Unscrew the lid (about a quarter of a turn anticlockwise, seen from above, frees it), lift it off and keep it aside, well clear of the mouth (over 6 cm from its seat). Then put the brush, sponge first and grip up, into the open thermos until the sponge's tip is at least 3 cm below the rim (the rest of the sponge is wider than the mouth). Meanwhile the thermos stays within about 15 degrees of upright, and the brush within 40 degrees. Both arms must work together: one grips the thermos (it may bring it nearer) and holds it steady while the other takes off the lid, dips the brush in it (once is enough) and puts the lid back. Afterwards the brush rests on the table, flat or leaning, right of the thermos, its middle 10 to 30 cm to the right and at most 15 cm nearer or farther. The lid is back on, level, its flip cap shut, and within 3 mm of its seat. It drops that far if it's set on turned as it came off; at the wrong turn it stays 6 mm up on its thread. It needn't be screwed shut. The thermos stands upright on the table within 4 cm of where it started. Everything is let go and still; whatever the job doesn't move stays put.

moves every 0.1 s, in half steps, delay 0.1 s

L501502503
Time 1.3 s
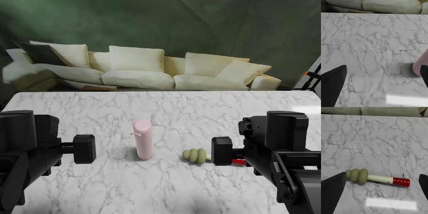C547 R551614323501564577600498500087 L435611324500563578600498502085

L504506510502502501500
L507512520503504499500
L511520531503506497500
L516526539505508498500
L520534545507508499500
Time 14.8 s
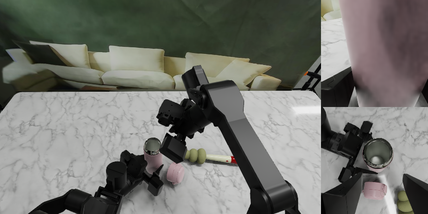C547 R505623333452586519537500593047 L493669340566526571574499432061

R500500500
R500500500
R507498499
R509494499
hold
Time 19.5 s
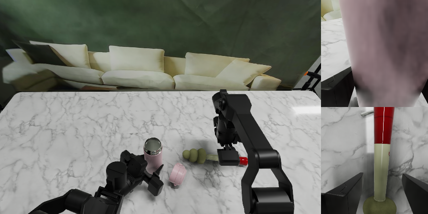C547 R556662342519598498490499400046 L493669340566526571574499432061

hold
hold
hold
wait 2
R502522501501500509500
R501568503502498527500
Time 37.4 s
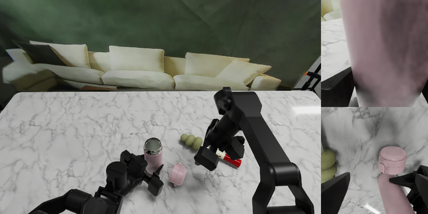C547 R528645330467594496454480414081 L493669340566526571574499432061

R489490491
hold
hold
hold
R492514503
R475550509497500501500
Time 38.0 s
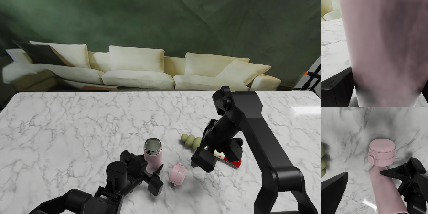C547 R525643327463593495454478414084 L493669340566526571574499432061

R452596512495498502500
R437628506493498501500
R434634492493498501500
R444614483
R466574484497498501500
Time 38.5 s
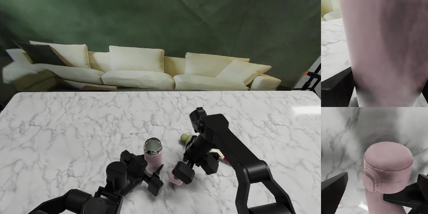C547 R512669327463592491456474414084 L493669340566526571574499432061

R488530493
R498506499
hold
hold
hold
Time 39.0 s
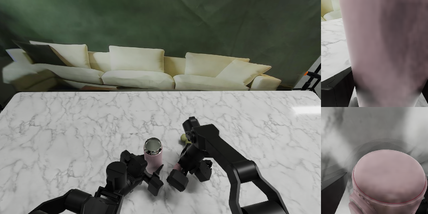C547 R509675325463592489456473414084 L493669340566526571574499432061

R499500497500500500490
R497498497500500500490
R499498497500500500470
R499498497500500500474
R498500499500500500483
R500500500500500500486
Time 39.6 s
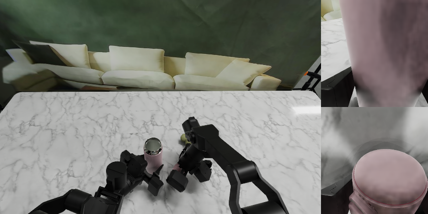C547 R509675325463592489456473414060 L493669340566526571574499432061

R500498500500500500486
R500498500500500500486
R514474502
R529448503
R552430504503500497490
R568430504506500496490
R570442503508500497490
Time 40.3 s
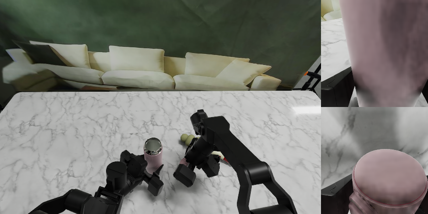C547 R516665326464593490456474414060 L493669340566526571574499432061

R564452503506500496490
R534474501
R511490500
hold
hold
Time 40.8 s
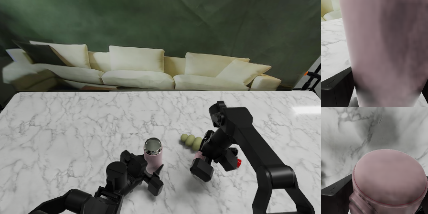C547 R526657327465594494456478413060 L493669340566526571574499432061

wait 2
R504500500508492497490
R509500499516484493490
R513502501522476489490
R513500499524474488490
R513502499527472487490
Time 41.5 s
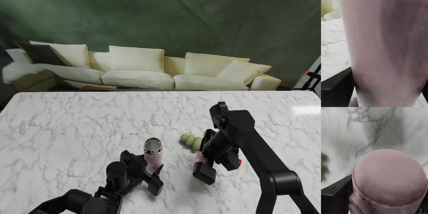C547 R528657327470595500466489407060 L493669340566526571574499432061

R513502501527472487490
R512502503525472487490
R513502501525474487490
R511504500525474487490
R509504499525474487490
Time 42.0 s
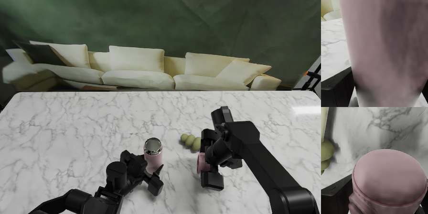C547 R531658327478596516489513401060 L493669340566526571574499432061

R508504501524474484490
R508504501525474482490
R508506501525474482490
R511504500525474482490
R508506501523474481490
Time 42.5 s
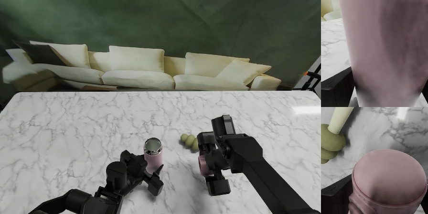C547 R533659327485594532515534407060 L493669340566526571574499432061

R508504501524476479490
R508506501524476479490
R508506501524476479490
R508508501523478477490
R508508501523478477490
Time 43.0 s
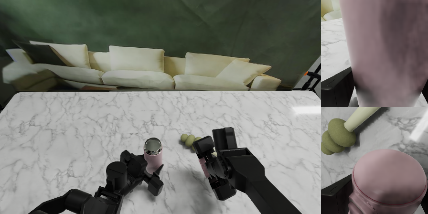C547 R536661327491588547541547422060 L493669340566526571574499432061

R508510501523480475490
R508508501523480475490
R508508501523480475490
R508508501523480475490
R508510501522482472490
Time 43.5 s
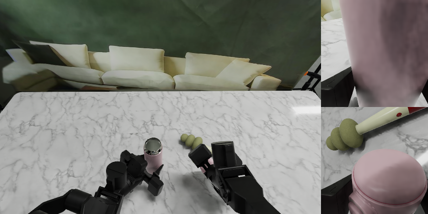C547 R538664328497578563564550442060 L493669340566526571574499432061

R508510501523484471490
R508512501523484471490
R508512501523484471490
R506512500521486470490
R506514500521488470490
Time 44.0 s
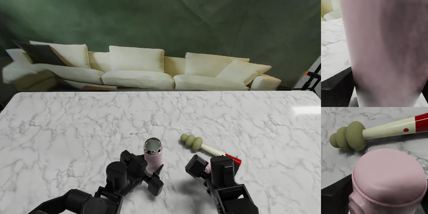C547 R540667328504564577583541462060 L493669340566526571574499432061

R506514500519490471490
R506512500518492473490
R506508500513494479490
R506510500511494483490
R504510502509496482490
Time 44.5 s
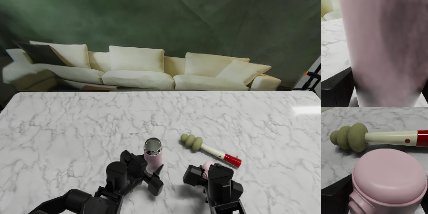C547 R542669329509550586593526475060 L493669340566526571574499432061

R504510500509496482490
R504506500509496484490
R504506500510498487490
R502508501508498486490
R504508500508498486490
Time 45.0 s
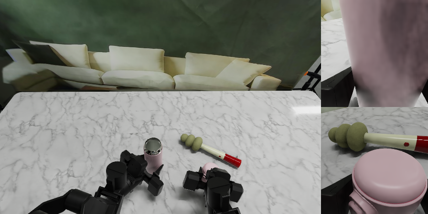C547 R543671329512542590597515481060 L493669340566526571574499432061

R504508502508498486490
R502508501508498486490
R503508499508498486490
R503508499508498486490
R504508500508500486490
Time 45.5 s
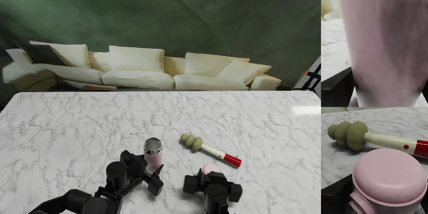C547 R544673330514534593599504484060 L493669340566526571574499432061

R504506500507500488490
R503504499503500493490
hold
hold
hold
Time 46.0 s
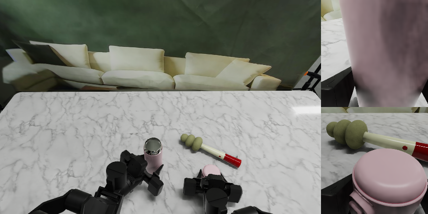C547 R545674330516529594599498484060 L493669340566526571574499432061

hold
R500504500
R500508500
R499508502
R497508501
R498508499
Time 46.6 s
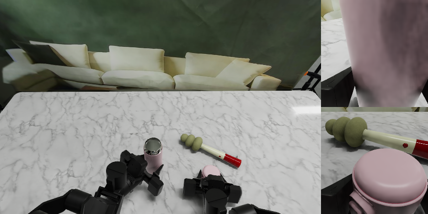C547 R545676330516529594599498484060 L493669340566526571574499432061

R500508500
R500508500
R500508500
R500508500
R500506500
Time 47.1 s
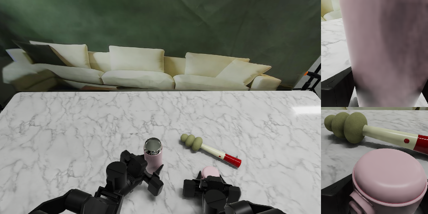C547 R545678330516529594599498484060 L493669340566526571574499432061

R500506500
R500500500
hold
hold
hold
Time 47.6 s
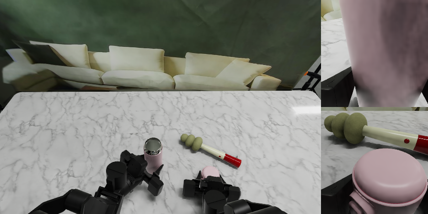C547 R545678330516529595599498484060 L493669340566526571574499432061

hold
R500502500500500500526
R500502500500500500526
R500500500500500500520
hold
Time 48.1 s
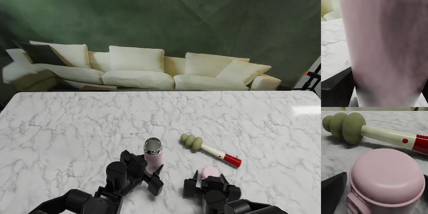C547 R545678330517528594599498483086 L493669340566526571574499432061

hold
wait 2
R499480493488500502500
R497458486476500505500
R499454482467496501500
R500452485467492497500
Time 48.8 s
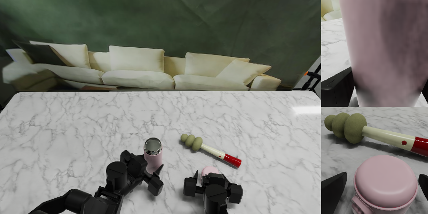C547 R544673328515540591599498484086 L493669340566526571574499432061

R499464491470484488500
R500480496473480480500
R500490500477478477500
R499492502478478476500
R502494501479476476500
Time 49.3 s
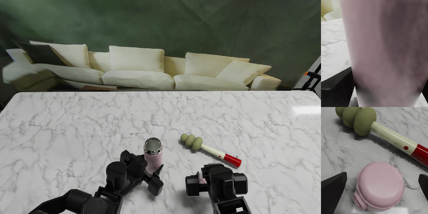C547 R544668326509560580599483502086 L493669340566526571574499432061

R504494502479476476500
R502494501479474478500
R500494500479474478500
R502496501481474479500
R502496501480472481500
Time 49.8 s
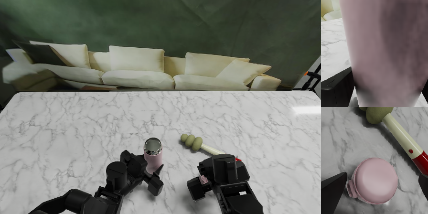C547 R545666325504573568590468528086 L493669340566526571574499432061

R502496501479470483500
R501494503479470483500
R499494502481470483500
R502494501482468486500
R502494501481466488500
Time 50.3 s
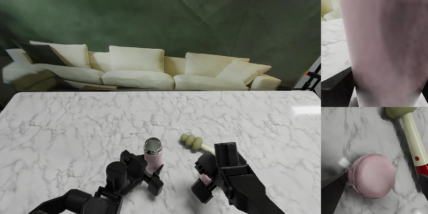C547 R545666326499584554574464557086 L493669340566526571574499432061

R502494501481466488500
R500494500480466490500
R500494500482466492500
R502494501483466493500
R502496501483464495500
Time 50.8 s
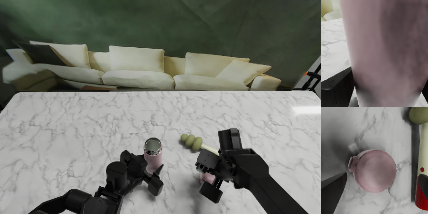C547 R545665326492592537551472581086 L493669340566526571574499432061

R502494501484464498500
R502492501486464498500
R500494500485464500500
R501494503486462503500
R502494501487462505500
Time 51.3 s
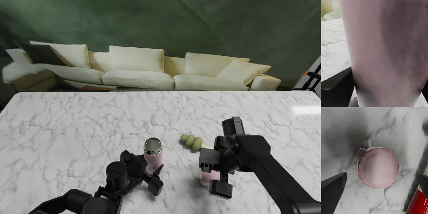C547 R545664326483597519522485596086 L493669340566526571574499432061

R502494501489462506500
R500494500488464508500
R502494501489464511500
R502494501491464511500
R502494501490462513500
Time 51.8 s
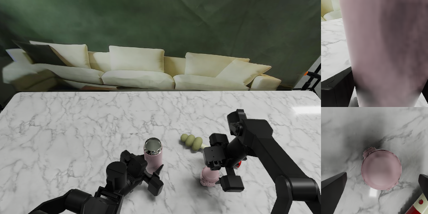C547 R545663326471596501491496600086 L493669340566526571574499432061

R500494500491466511500
R500494500493470512500
R502498501497484507500
R501498503
hold
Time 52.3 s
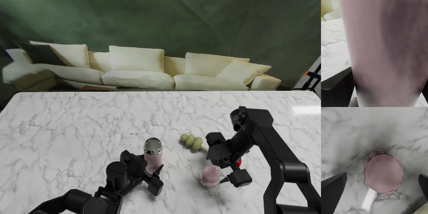C547 R544662325462592487468500595086 L493669340566526571574499432061

hold
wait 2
R498520504500504500500
R492570510498512504500
R488608508498516506500
R488596504498514506500
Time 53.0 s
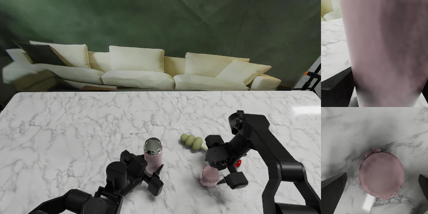C547 R543671327461591489473500596086 L493669340566526571574499432061

R494544500499506502500
R498508499
hold
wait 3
R499496493499500502491
R500490489499500502491
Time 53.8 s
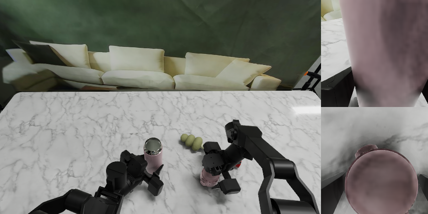C547 R543679327459591491478499598082 L493669340566526571574499432061

R500492494500500500467
R501496498500500500470
R500500500500500500481
R500500500500500500486
R500500500500500500486
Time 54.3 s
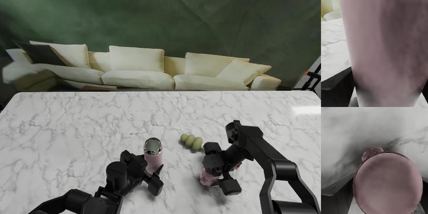C547 R542678326459591491478500598061 L493669340566526571574499432061

R500500500500500500486
R496466500500504500490
R491430501500508500490
R473418502501522503490
R458426507501534503490
R450440510499538502490
R450442512501538503490
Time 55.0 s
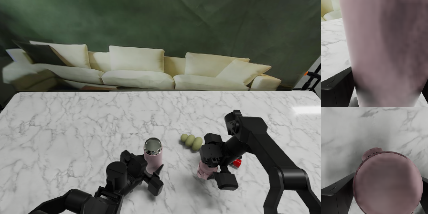C547 R537663327458591498495500600061 L493669340566526571574499432061

R450444510501538503490
R450444510501540503490
R452444511499540502490
R454444511499540502490
R452444511499538502490
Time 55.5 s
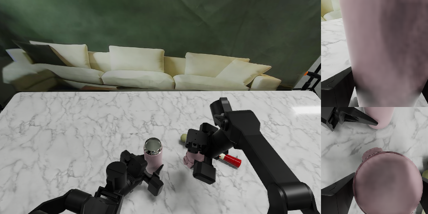C547 R525649329460591512529500596061 L493669340566526571574499432061

R453444509501538503490
R453444509501540503490
R455444510499540502490
R458450508499536502490
R462456508499532502490
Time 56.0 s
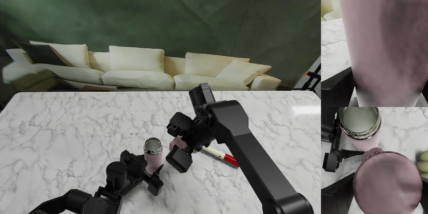C547 R513635332466591525559500581061 L493669340566526571574499432061

R481476505499518502490
R495492502
hold
hold
hold
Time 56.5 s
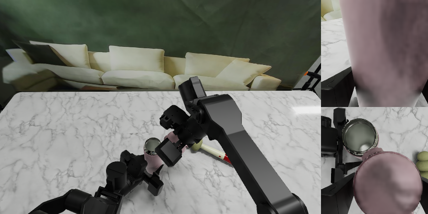C547 R510631333469591529568500574061 L493669340566526571574499432061

hold
R495500502500502500490
R484502507498512499490
R467504512498522499490
R453506515498530499490
R445506518497536501490
R442506515499536502490
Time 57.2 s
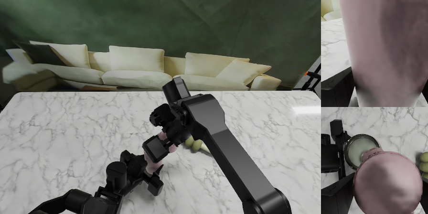C547 R502632335475591532578500562061 L493669340566526571574499432061

R445504512501534503490
R455502510501528503490
R472500506501518503490
R490502502502508501490
hold
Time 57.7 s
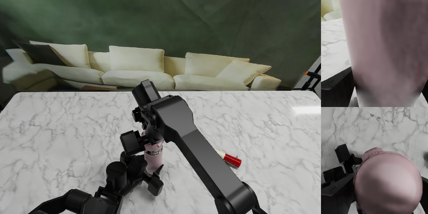C547 R491633337482591538590500543061 L493669340566526571574499432061

hold
hold
hold
R500506500
R500510500
R500514500
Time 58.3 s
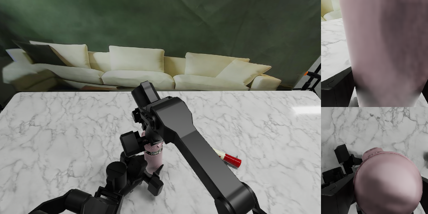C547 R491634337483591538591500542061 L493669340566526571574499432061

R500512500
R499508502
R500510500
R500508500
R499508502
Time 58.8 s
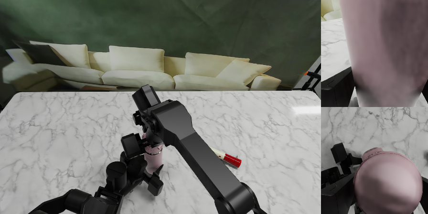C547 R492637337483591538591499542061 L493669340566526571574499432061

R497508501
R498510499
R498508499
R499508502
R499508502
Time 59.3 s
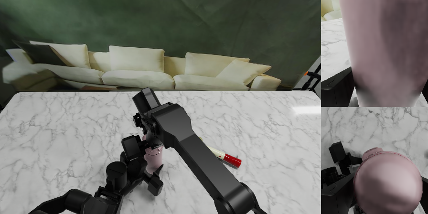C547 R492639337483591538591499542061 L493669340565526571574499432061

R498510499
R498508499
R498504499
hold
hold
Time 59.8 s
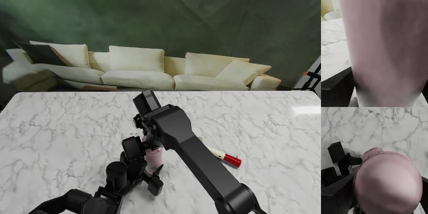C547 R492640337483590539591499542061 L493669340565526571574499432061

hold
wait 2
R500502500498500499524
R499502502498500499524
R498502499500500500518
R500496500
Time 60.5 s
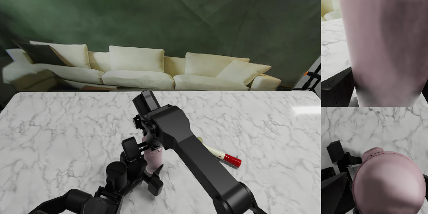C547 R491641337483591538591499542085 L493669340565526571574499432061

hold
hold
hold
R502474494
R506448490
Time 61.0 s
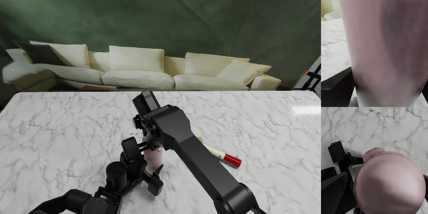C547 R491640337483591538591499542084 L493669340565526571574499432061

R525432476
R544432466
R551444467
R546454472
R525476482
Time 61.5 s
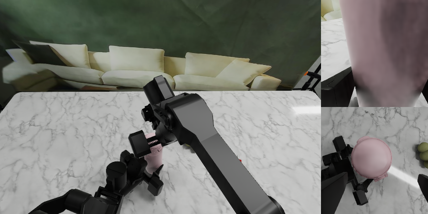C547 R499626332483591539591499541084 L493669340565526571574499432061

R508492492
hold
hold
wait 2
L489480515500496500490
L484460528500494500490
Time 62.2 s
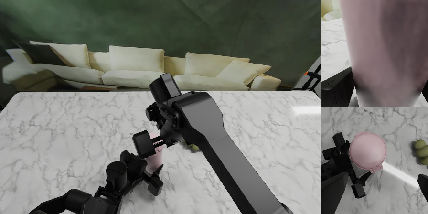C547 R502623330483591539591499542084 L493669341565526571574499433061

L475450544500490500490
L474446548503490499490
L483466532503492499490
L497482512
L504488502
